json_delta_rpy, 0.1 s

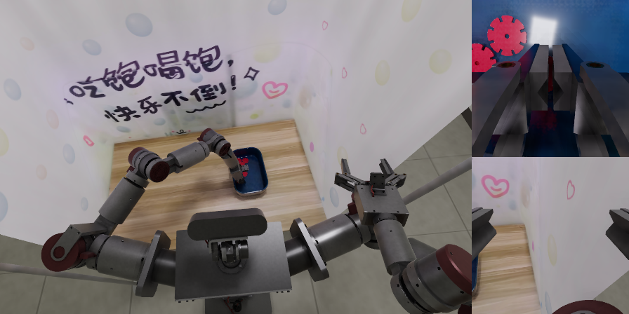R 144 -366 569, 88 -24 -42, -19 -97 17, 82. L 358 -76 22, 4 -22 -97, -98 -17 -1, 3. Camera -141 -13 1171, 48 -3 -88, -9 -100 -1

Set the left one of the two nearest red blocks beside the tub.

{"left": {"position": {"x": -1.4, "y": -0.1, "z": 0.0}, "grip": 0.03}}
